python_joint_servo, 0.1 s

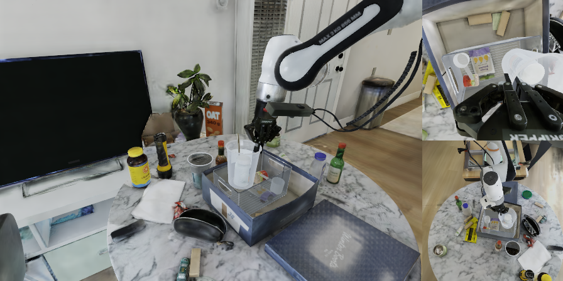R joints -40 26 42 -114 -11 137 29, 619 33 218, 4 17 -98, 38 91 17, 9. Camera 252 595 587, 65 -61 -45, -69 -72 -2
arm.servo_j([-0.690, 0.451, 0.735, -1.988, -0.192, 2.391, 0.498])
arm.gripper.move(0.009)

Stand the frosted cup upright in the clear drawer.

arm.servo_j([-0.625, 0.518, 0.670, -1.990, -0.278, 2.474, 0.555])
arm.gripper.move(0.000)
